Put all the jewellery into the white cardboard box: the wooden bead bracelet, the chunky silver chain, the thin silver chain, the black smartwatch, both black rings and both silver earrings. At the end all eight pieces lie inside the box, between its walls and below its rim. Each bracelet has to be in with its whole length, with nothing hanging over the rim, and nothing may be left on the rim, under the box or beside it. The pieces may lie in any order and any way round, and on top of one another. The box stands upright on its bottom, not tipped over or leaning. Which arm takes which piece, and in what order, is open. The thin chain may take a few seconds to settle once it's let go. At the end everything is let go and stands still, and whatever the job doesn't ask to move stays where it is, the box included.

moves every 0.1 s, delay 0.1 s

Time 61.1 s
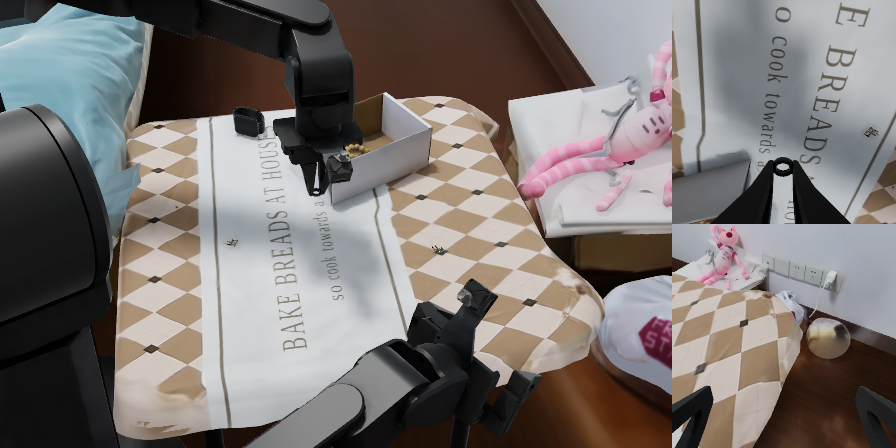C540 R547675401572539557562499422100e456669321 L496671470495600498404495473013e436596500

L521485580503493496490
L520494569501493496490
L520502555500493496490
L519516528498495497490
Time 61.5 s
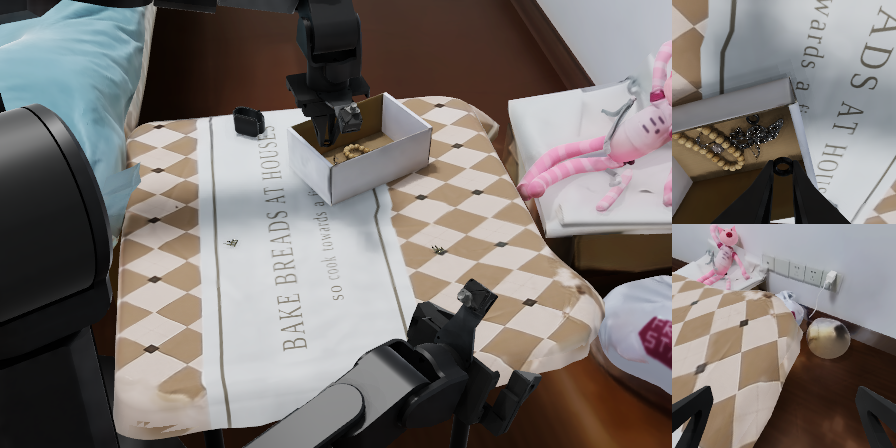C540 R547675401572539557562499422100e456669321 L500672500497600502405498469013e437594499

L513529513498496498490
L505531505
L500524504
L502508505501500500514e510498491
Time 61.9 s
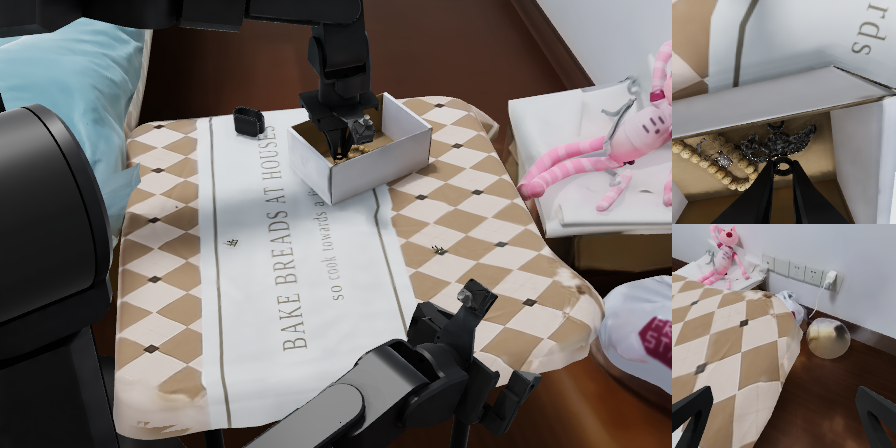C540 R547675401572539557562499422100e456669321 L503686505499600499406499466013e445598493

L505497503501500499512
L507491501500500499510
L509489501
L509488503
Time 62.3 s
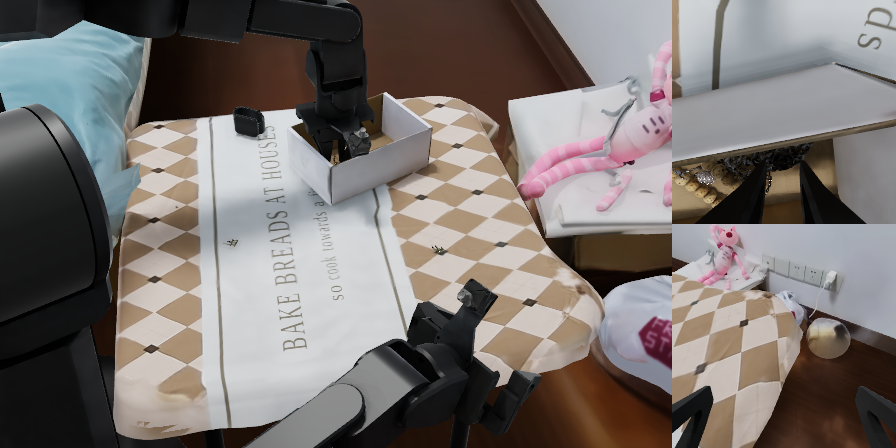C540 R547675401572539557562499422100e456669321 L502688504497600499406497466024e446599491

L509487504502500497500
L507490503
L504495497
L503498496
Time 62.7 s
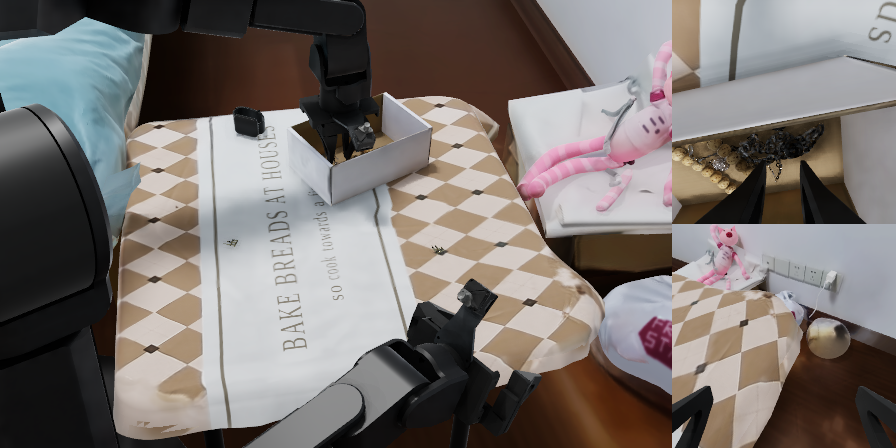C540 R547675401572539557562499422100e456669321 L504686506498600501406499466024e447597491

L502498498
L501498499
hold
hold
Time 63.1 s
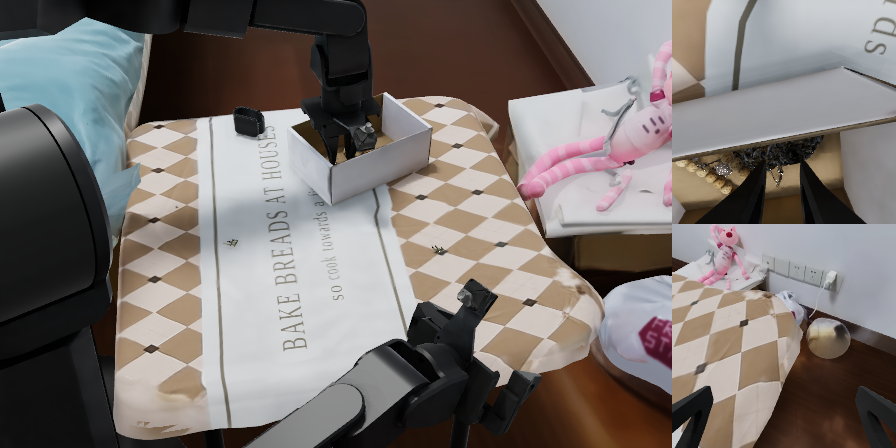C540 R547675401572539557562499422100e456669321 L504685504499600500406499467024e447597491

L499499502
L499500502
L499500502
L498500503
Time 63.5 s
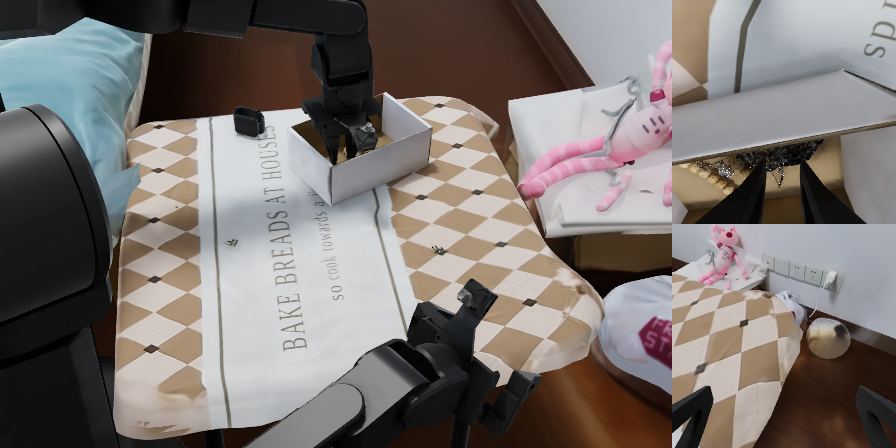C540 R547675401572539557562499422100e456669321 L504685504499600500406499467024e447597491

L498500503
hold
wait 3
L500487498
L500474498
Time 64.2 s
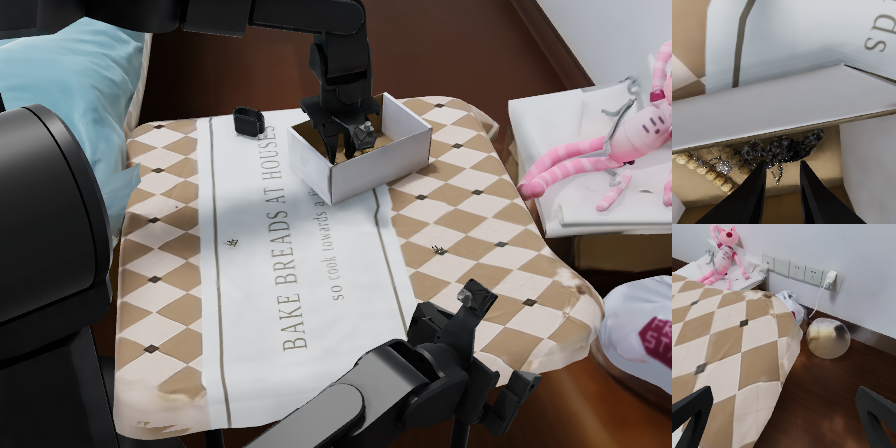C540 R547675401572539557562499422100e456669321 L504685505499600501406499466024e445597492

L495464493
L489461488
L477475475499503499500e462497527
L469488465499503500500e462497523
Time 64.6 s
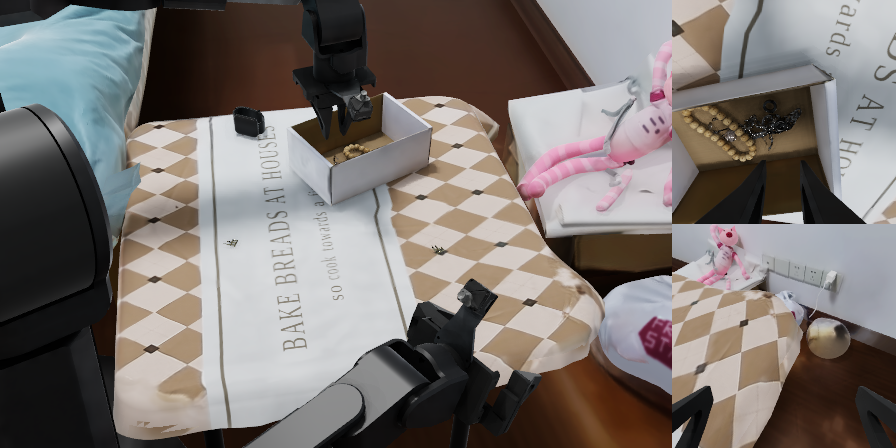C540 R547675401572539557562499422100e456669321 L501670501500600499407500463024e436594500

L456499456502507502507
L452503448500506502507
L448507442499507502509
L447511440498507502506
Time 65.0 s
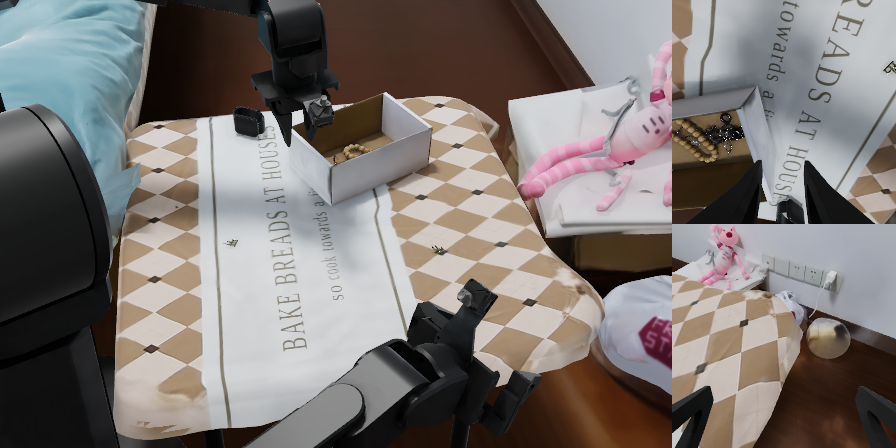C540 R547675401572539557562499422100e456669321 L487665487502600502407502463031e421593509

L452517445497506503507
L459521454498506502500
L469534467499504502500e495517498
L475544478500503502500e499521496
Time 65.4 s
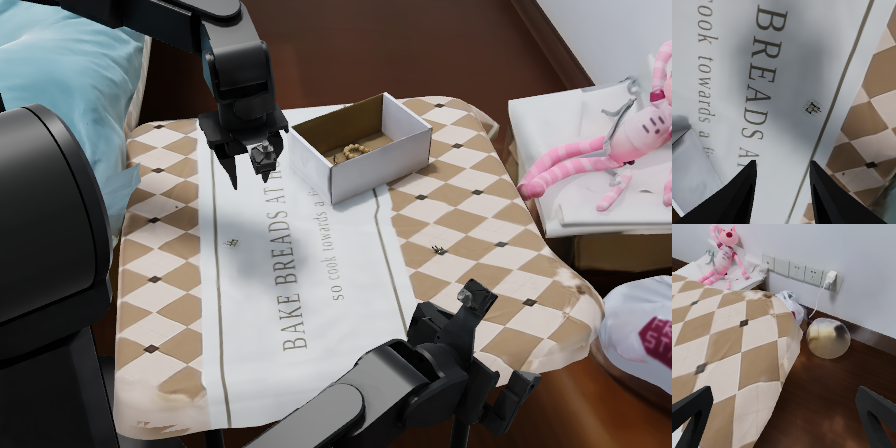C540 R547675401572539557562499422100e456669321 L472670469502600500406502467038e413599511

L482544490500502503500
L488542491499501503500
L495527498
L497515501501499503500
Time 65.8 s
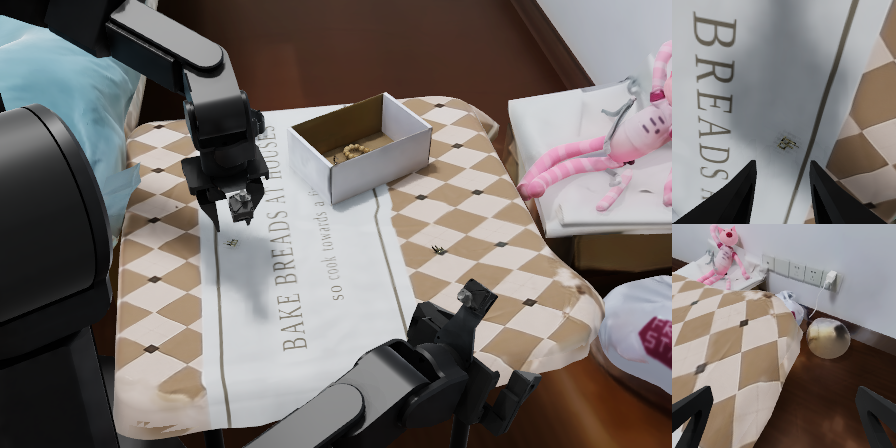C540 R547675401572539557562499422100e456669321 L466684465500600500405500469038e412605510

L500507499
L500507498
L501507498
L501507498
L500506498
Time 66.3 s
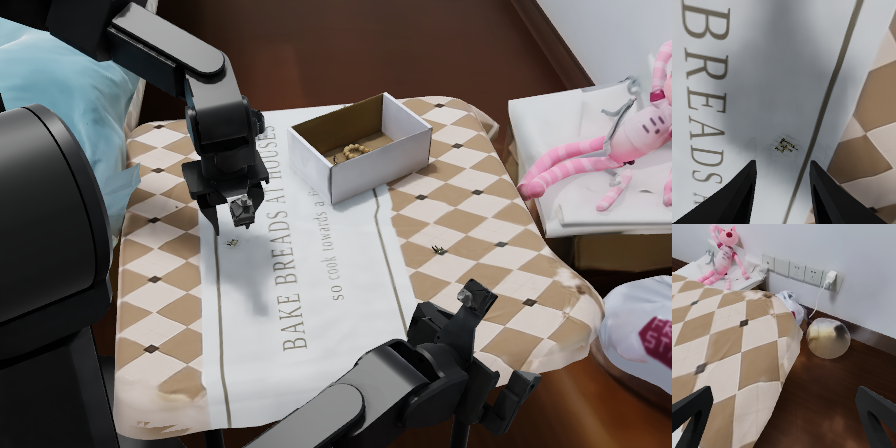C540 R547675401572539557562499422100e456669321 L467685465500600500405500469038e412606510

L498504499
L498503499
L500502500
hold
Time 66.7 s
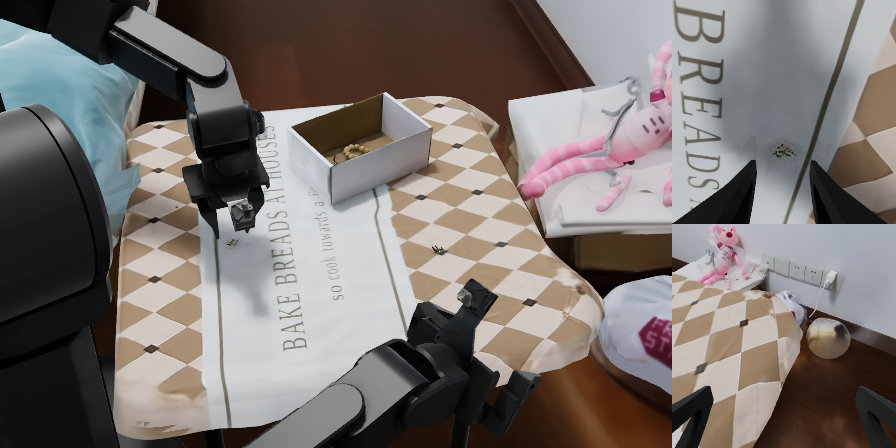C540 R547675401572539557562499422099e456669321 L466686465499600500405499469038e412607509

hold
hold
hold
L499506498499501501500
L498511497498501502500
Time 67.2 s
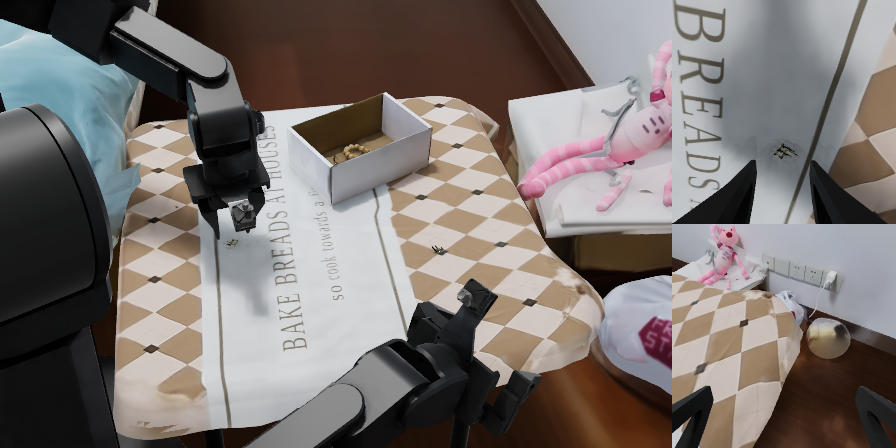C540 R547675401572539557562499422099e456669321 L467686465499600500405499469038e413607509

L498511497
L499508500
L500506500
L500504500
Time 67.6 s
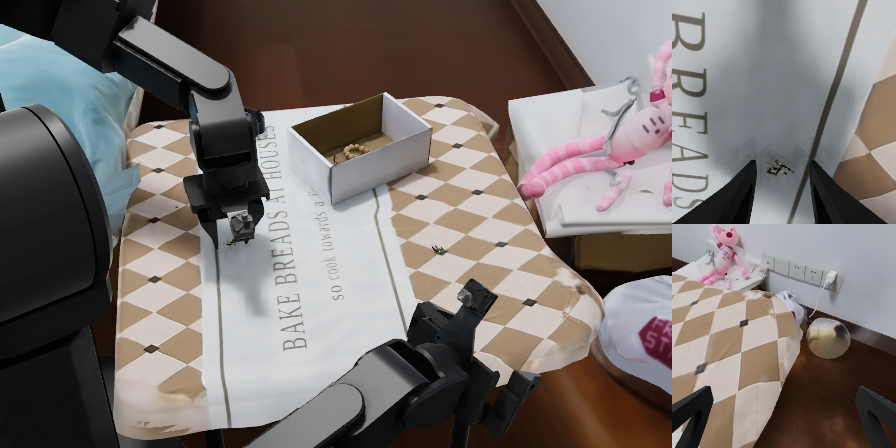C540 R547675401572539557562499422099e456669321 L466690464497600499405497470038e413609508

L499504499
L499504499
L498504499
L497506498
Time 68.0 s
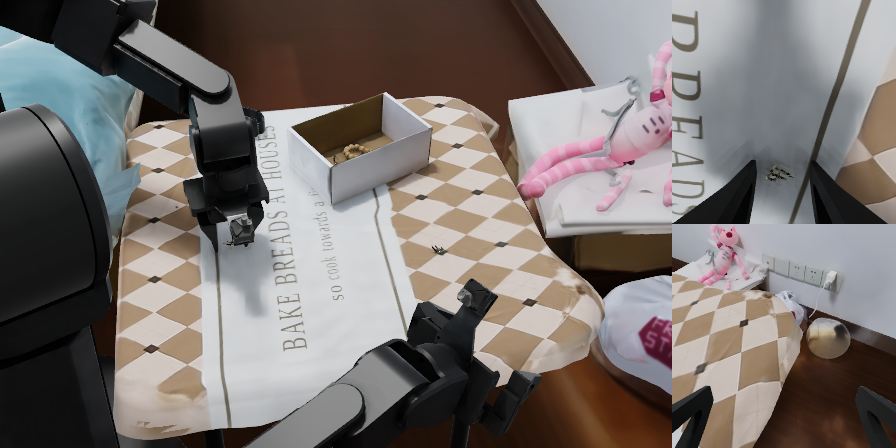C540 R547675401572539557562499422099e456669321 L466691464497600499405497470038e414610508

L496506498
L495507498
L495507498
L495507498
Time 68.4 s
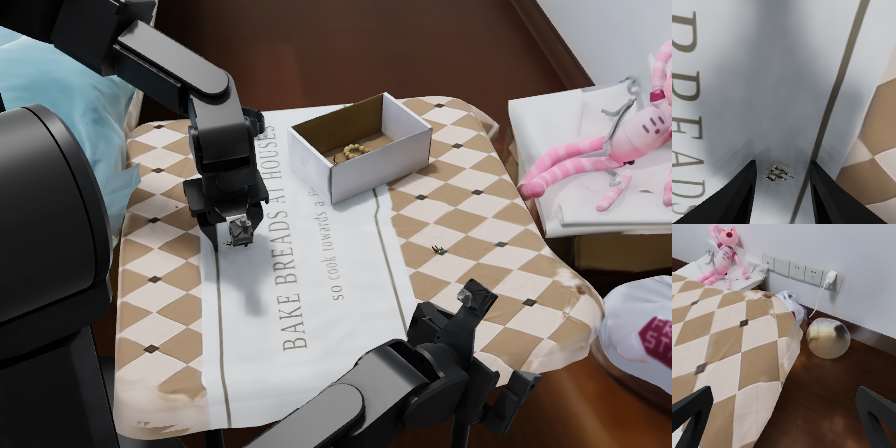C540 R547675401572539557562499422099e456669321 L466691464498600500404498471038e414610508

L495507498499498501468
L495507498499498501468
L492507497499500502482
L491507496499500502492
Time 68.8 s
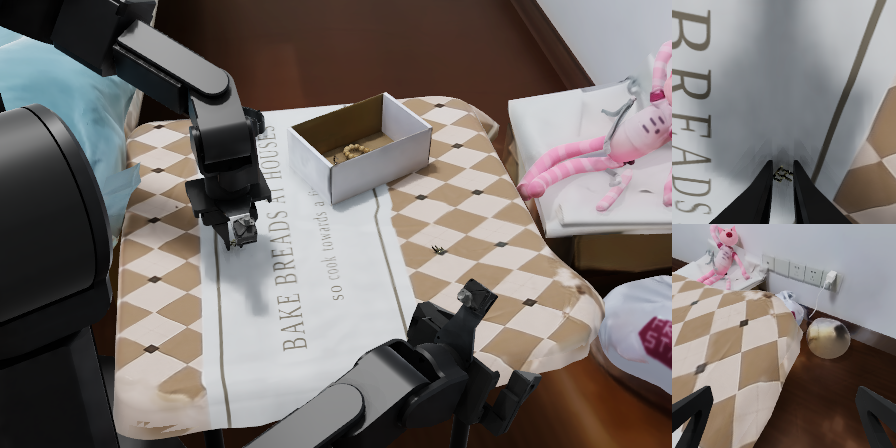C540 R547675401572539557562499422099e456669321 L467691464500600500405499469014e413610508

L491507496499500502492
L491507496499500502492
L491507496
L491507496
L491507496
L491507496
L491507496
L491507496
L491507496
L491507496
L491496496
L491486496
L494466496497499501490
L501447500497498498490
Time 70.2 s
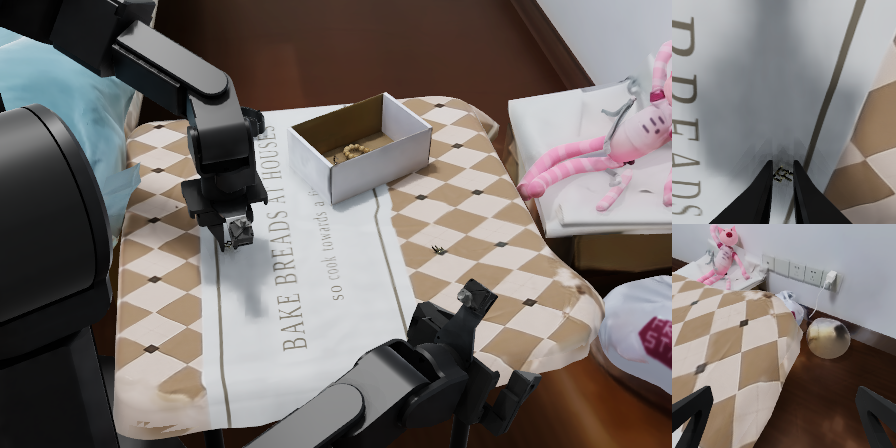C540 R547675401572539557562499422099e456669321 L464690462495600498405495469014e413609508

L512441513499496495490
L518444517499495494490
L525458524499495495490
L530468530499495496490
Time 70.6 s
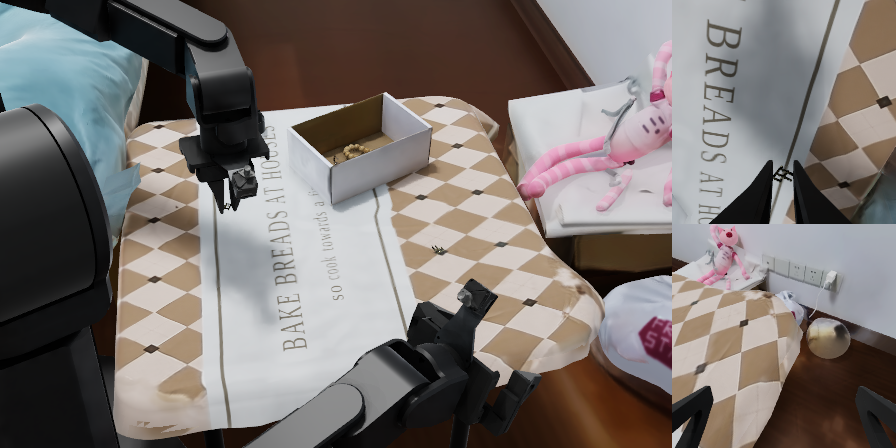C540 R547675401572539557562499422099e456669321 L467673464496600495406495466014e412600511

L542480543499491496490e513476499
L551486549499490495490e520481496
L556489551500491496490
L555493550499491496490
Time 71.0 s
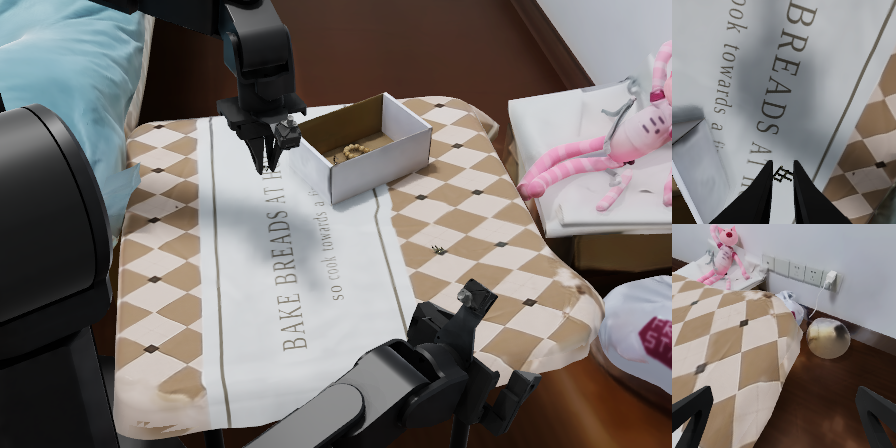C540 R547675401572539557562499422099e456669321 L481668477500600490409496460014e417593510

L554493552500489496490
L552491551500489496490
L543501542500491496490
L536511534500491496490
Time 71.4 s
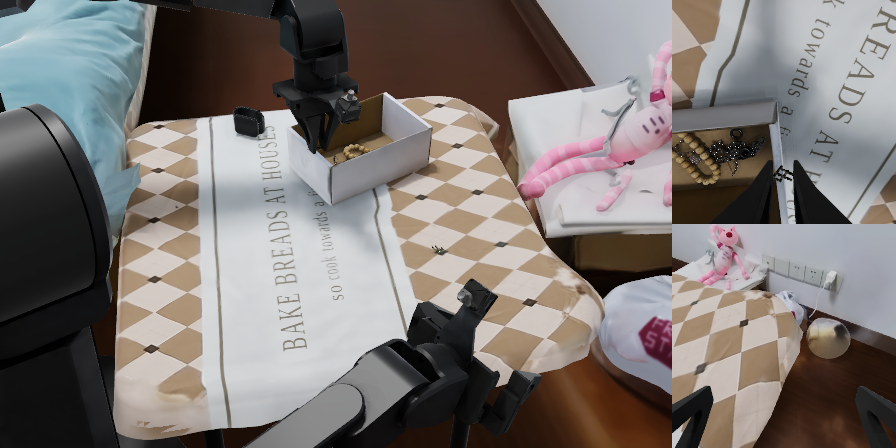C540 R547675401572539557562499422099e456669321 L498671493503599488412497453014e431594504

L523523522500493497490
L513534512499494499490
L504531504499497500490
L503521503
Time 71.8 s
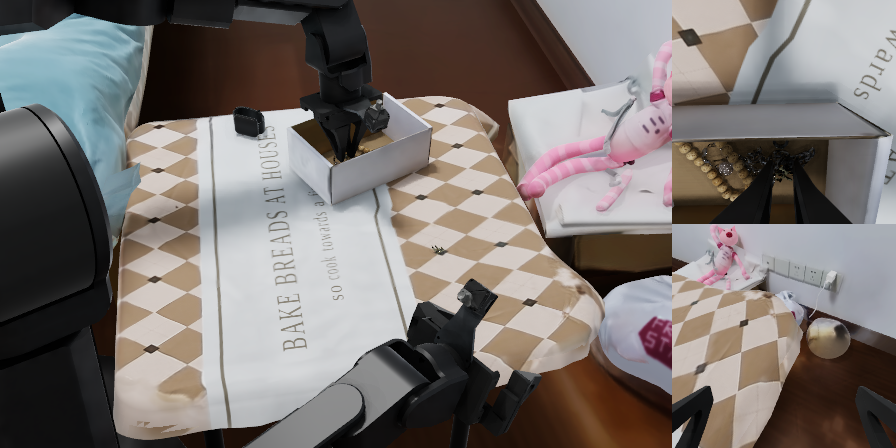C540 R547675401572539557562499422099e456669321 L506683500506599487414499448014e442598495

L503506506501499499514
L504498505501499499511
L504495504501499499509
L505494502
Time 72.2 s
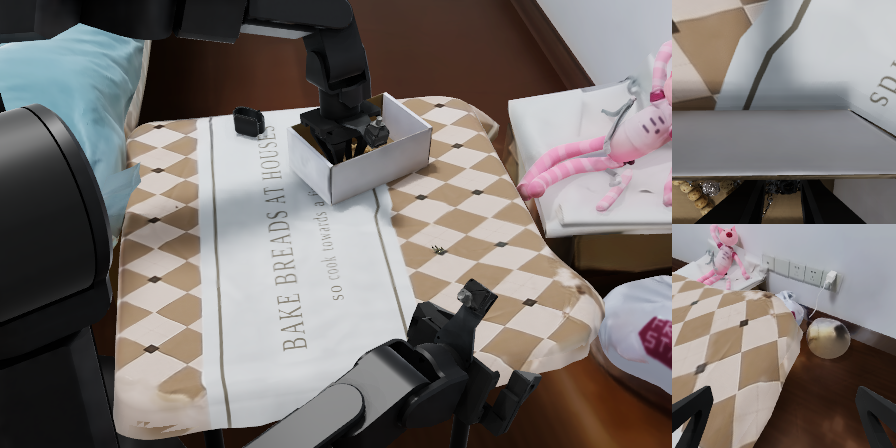C540 R547675401572539557562499422099e456669321 L506688500506599488415498447024e444600493

L505494501
L505494500
L505494501
L504495499
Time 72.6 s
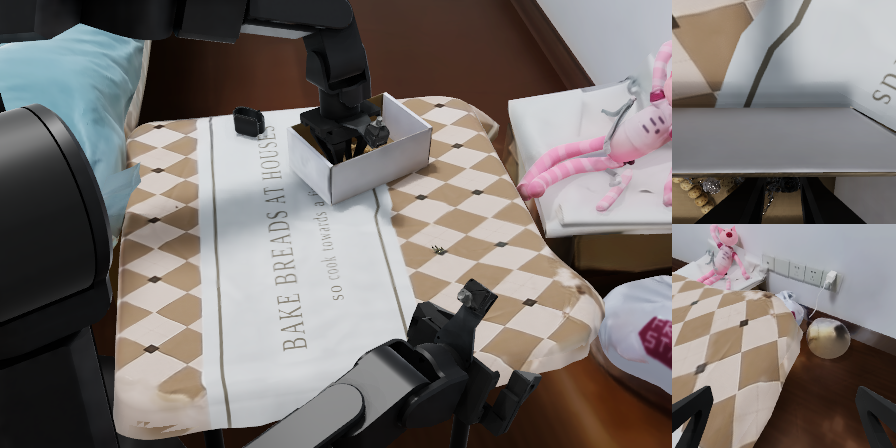C540 R547675401572539557562499422099e456669321 L506688501506599488415498447024e444600493

L503495500
L503496500
L502496501
L501498501
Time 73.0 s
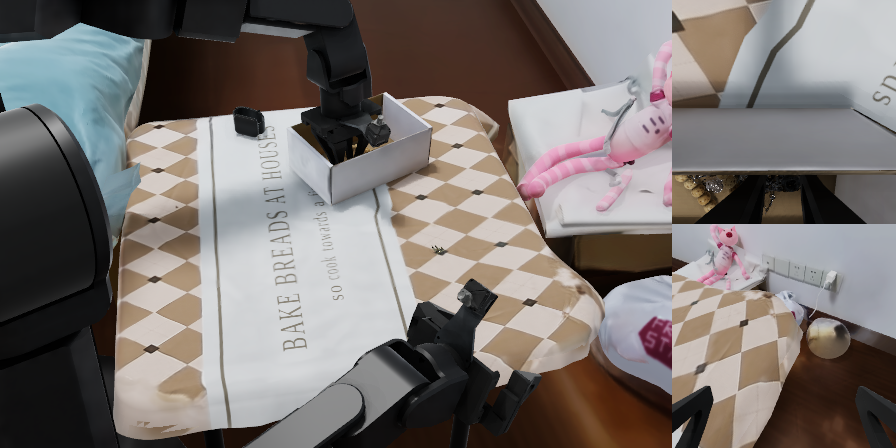C540 R547675401572539557562499422099e456669321 L506687501506599488415499447024e444600493

hold
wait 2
L500487500
L500474500
L508461493499500498500
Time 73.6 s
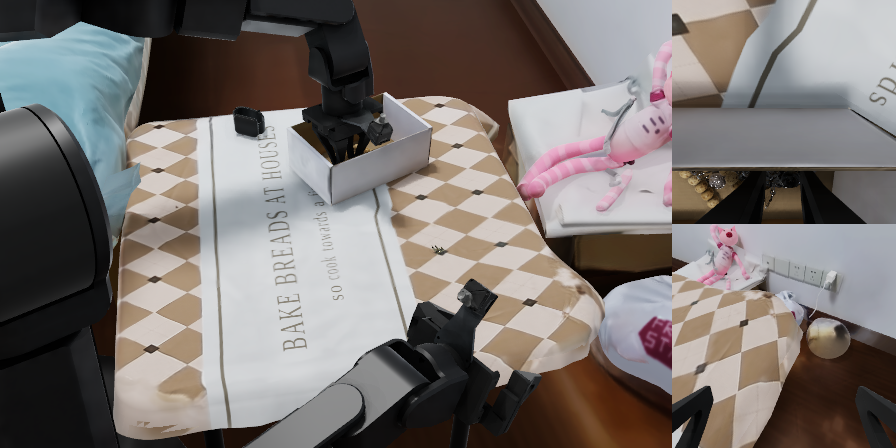C540 R547675401572539557562499422099e456669321 L507684499505599489415498447024e444599493

L508457494499497498500
L516468482499489497500
L522479471498483497500
L526493457496481497507
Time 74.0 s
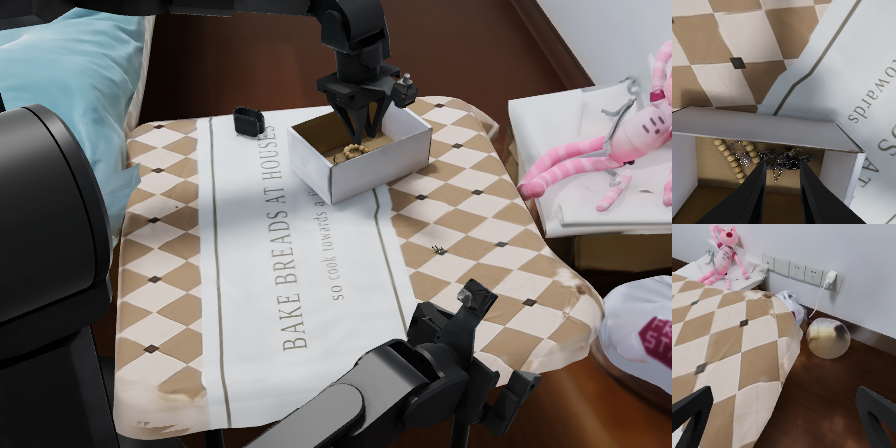C540 R547675401572539557562499422099e456669321 L514669495510599489424501435024e441595497

L531503448495478497507
L531509440495478497508
L537507430495479496506e520530475
L533510435496483496507e521529472
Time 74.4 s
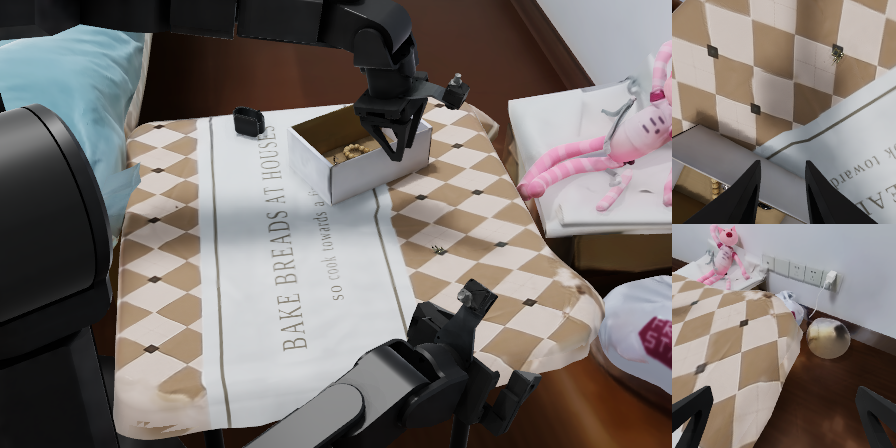C540 R547675401572539557562499422099e456669321 L527667481519598493457502410032e443601493

L528517447497484496505
L517532466498482497500
L511543477498482498500
L501547487498490501500
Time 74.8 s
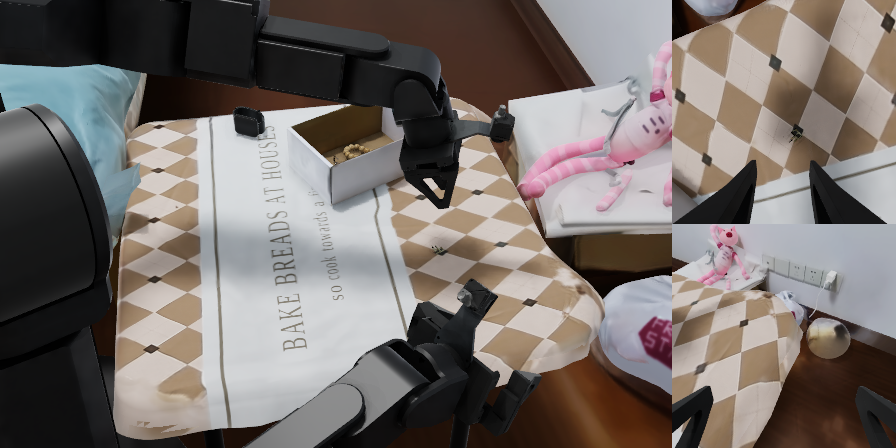C540 R547675401572539557562499422099e456669321 L538673463528596496483501401037e450610483

L497545496500497502500
L496527506501498502500
L495514506501498503500
L497508501
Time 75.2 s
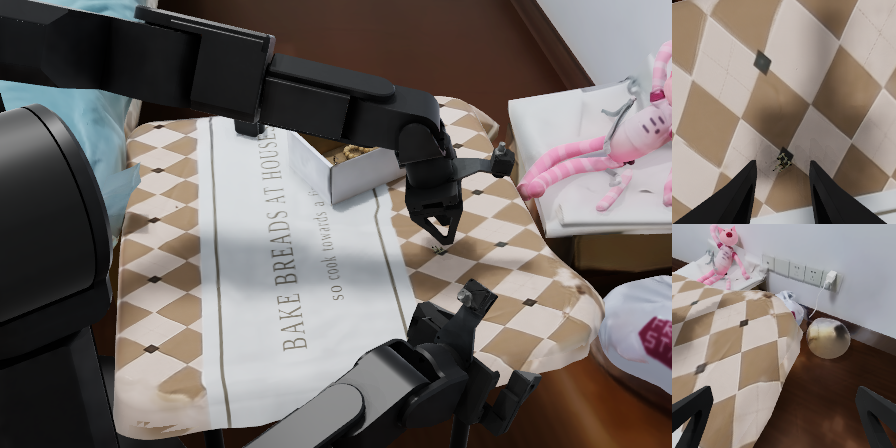C540 R547675401572539557562499422099e456669321 L539684461528596496489499401037e452616478

L497507499
L497507499
L497507499
L497507499
L498506499
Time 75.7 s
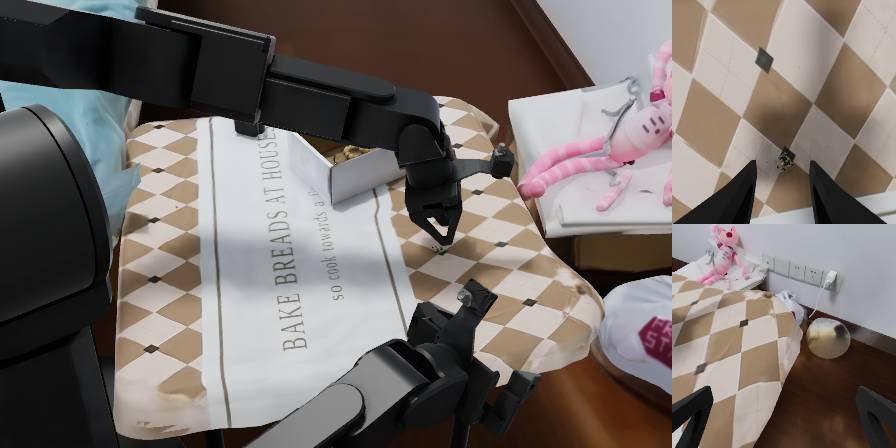C540 R547675401572539557562499422099e456669321 L539685461528596497490499401037e452616477

L499503499
hold
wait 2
L499506500
L499510500500500502500
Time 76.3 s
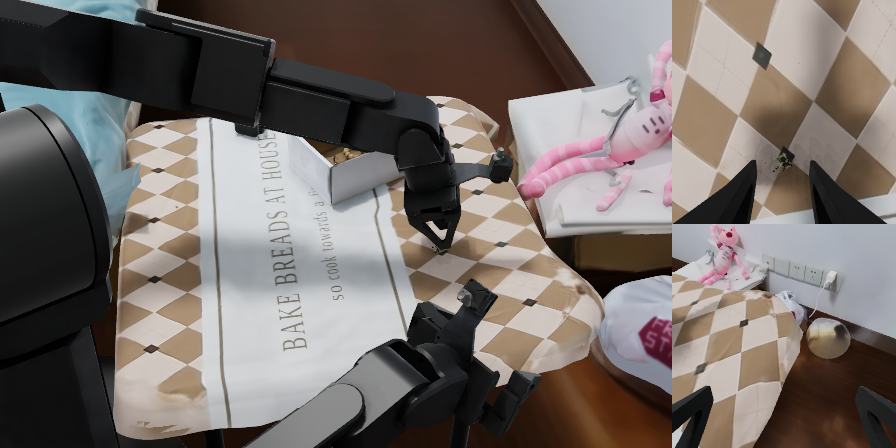C540 R547675401572539557562499422099e456669321 L539686461527596497490500401037e452617477

L498512500499499503500
L500509500
L499508501
L498507500
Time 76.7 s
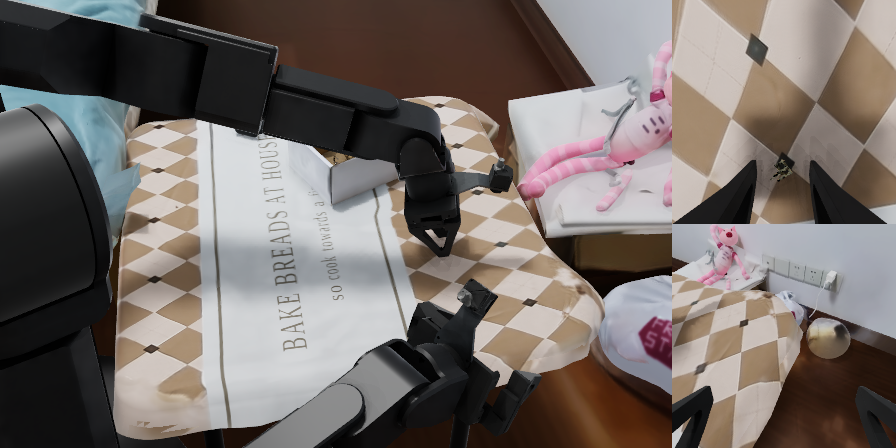C540 R547675401572539557562499422099e456669321 L538690461525597497490499401037e453617475

L498507500
L499505499
L498505499
L498506499
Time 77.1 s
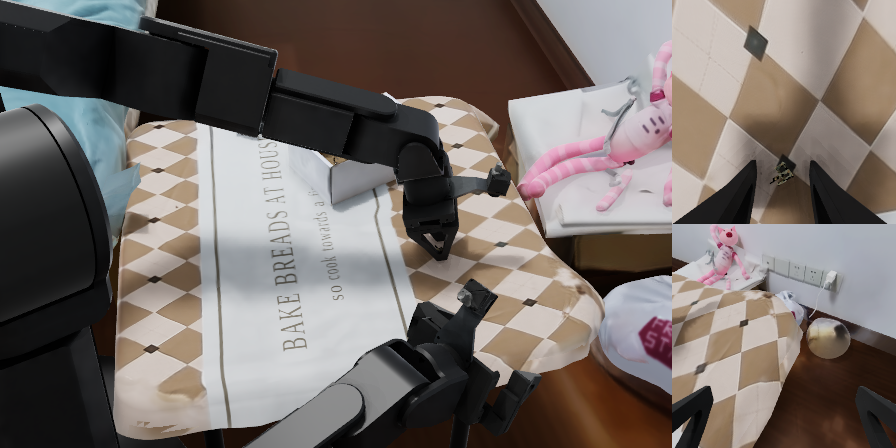C540 R547675401572539557562499422099e456669321 L538691461525597497490499401037e453618474

L497507499
L497507499
L497507499
L497507499
L497507499
L497507499500500500468
L497507499500500500468
L496507496499500501481
L496507497499500502492
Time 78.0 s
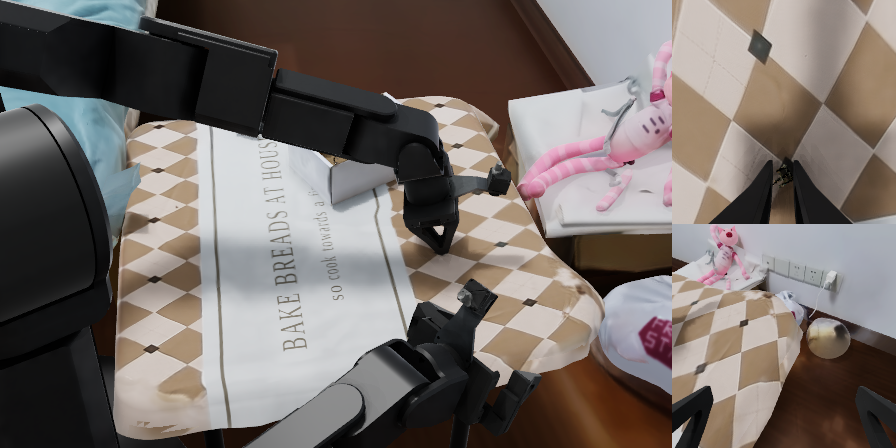C540 R547675401572539557562499422099e456669321 L538691461526597497490500400014e453618474

L496507498499500502492
L496506498499500501492
L496506498
L496507498
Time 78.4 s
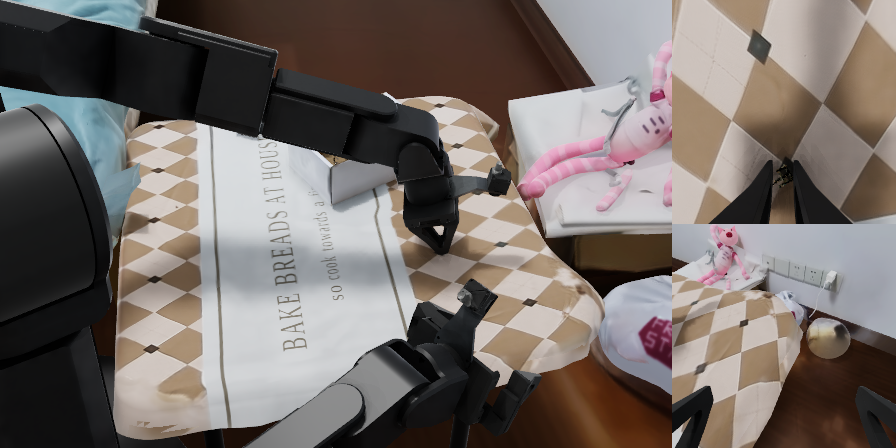C540 R547675401572539557562499422099e456669321 L538691461526597497490500401014e453618474

L496507497
L496507498
L496507498
L496507498
L496507497
L496507498
L498503499500500500490
L500500501500500499490
L500497500
L500494500
L500488500
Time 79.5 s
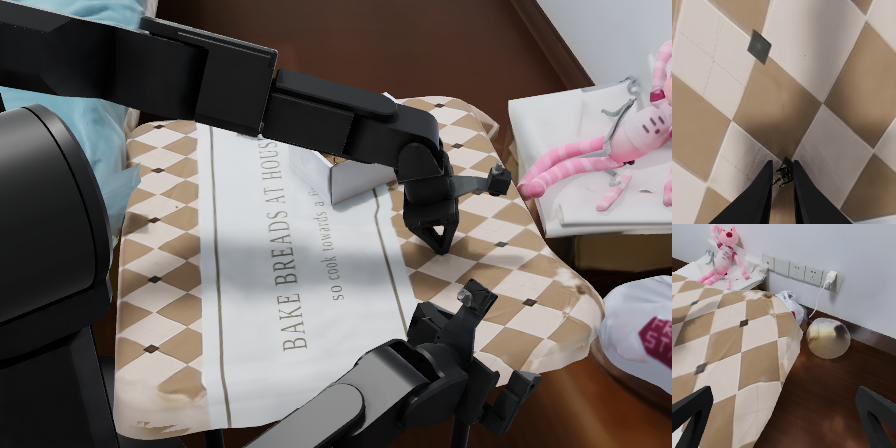C540 R547675401572539557562499422099e456669321 L538691461526597497490500401014e453618474

L501480499
L503469502
L503461507500500497490
L506466510500499496490
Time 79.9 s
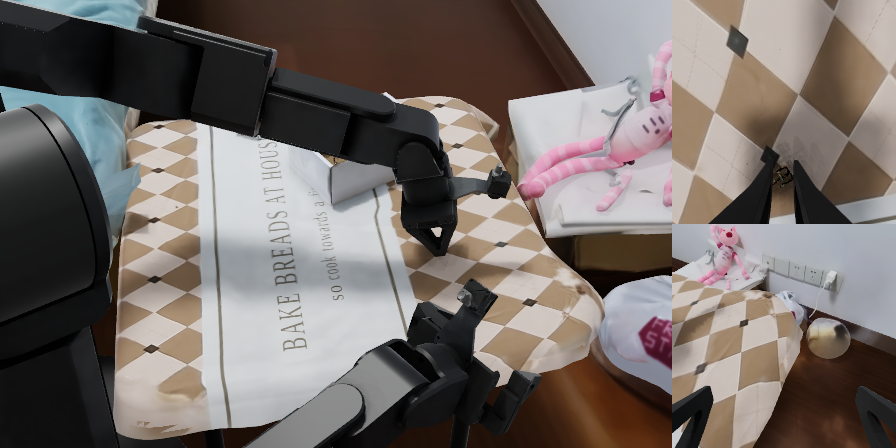C540 R547675401572539557562499422099e456669321 L537688458523597497489500401014e452618475

L509474508500500495490
L506484505500500497490
L504486506
L505486506
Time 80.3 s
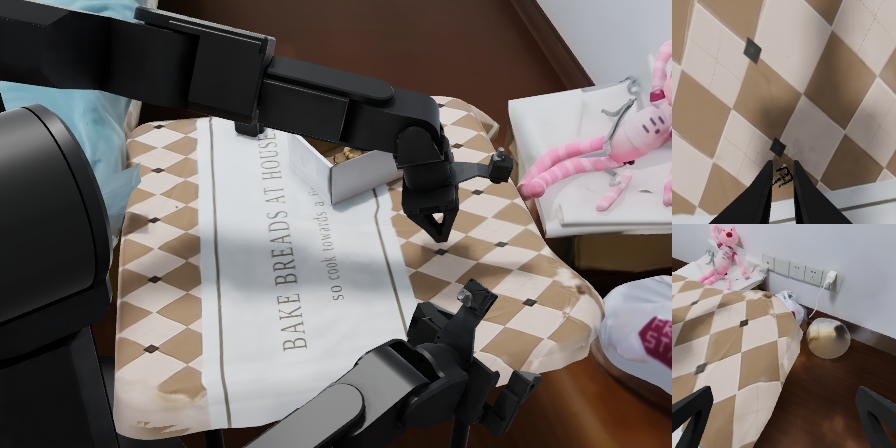C540 R547675401572539557562499422099e456669321 L537684459525597498489500401014e452616478

L505486505
L504488506
L502493505
L500497503
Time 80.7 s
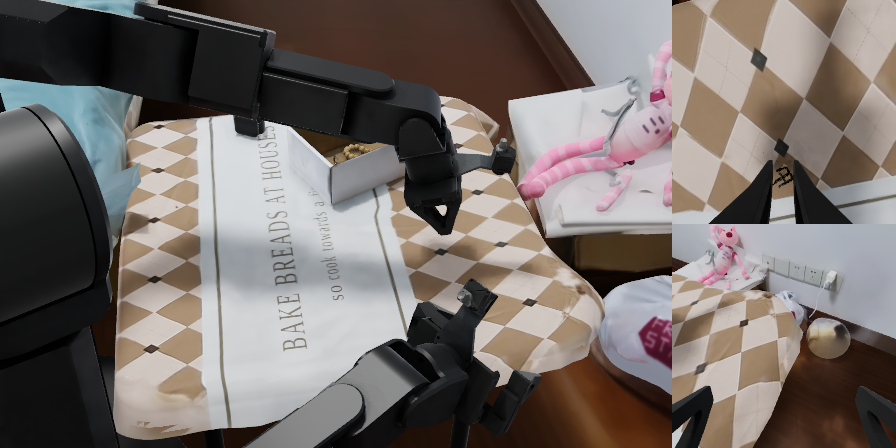C540 R547675401572539557562499422099e456669321 L538681460527596498489501401014e452615478

hold
hold
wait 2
L500488502
L498477503
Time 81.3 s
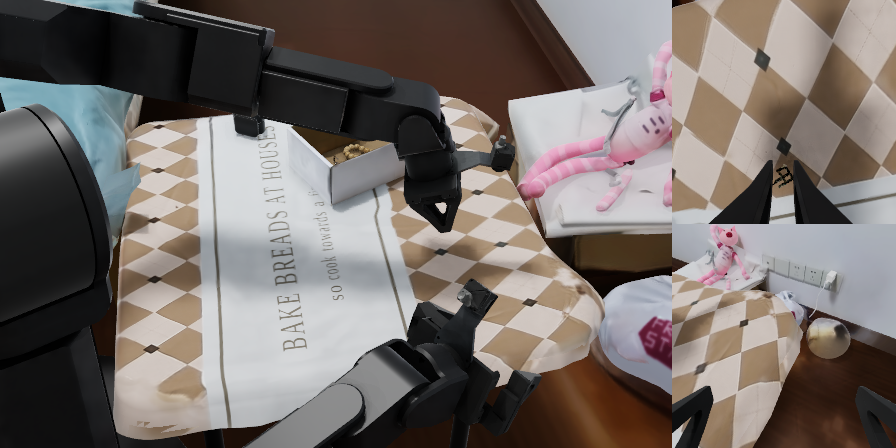C540 R547675401572539557562499422099e456669321 L538680460526597497489500401014e451614480

L495467512500500501490
L490465519500500503490
L482476535501500504490
L474486544501500506490
